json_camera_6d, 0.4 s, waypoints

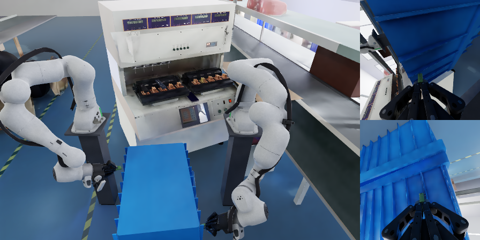R 116 551 1163, -79 42 45, -23 48 -85, 0. L -364 287 1347, 78 3 62, -41 78 47, 0. Camera 800, 0 -83 -55
{"right": {"position": [0.116, 0.551, 1.163], "rotation": [0.568, 0.773, 0.283, -0.230, 0.479, -0.847], "gripper": 0.000}, "left": {"position": [-0.364, 0.287, 1.347], "rotation": [0.474, 0.621, -0.624, -0.409, 0.783, 0.469], "gripper": 0.000}}

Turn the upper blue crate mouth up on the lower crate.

{"right": {"position": [0.110, 0.551, 1.162], "rotation": [0.566, 0.772, 0.289, -0.227, 0.482, -0.846], "gripper": 0.000}, "left": {"position": [-0.381, 0.311, 1.306], "rotation": [0.485, 0.623, -0.614, -0.402, 0.782, 0.477], "gripper": 0.000}}
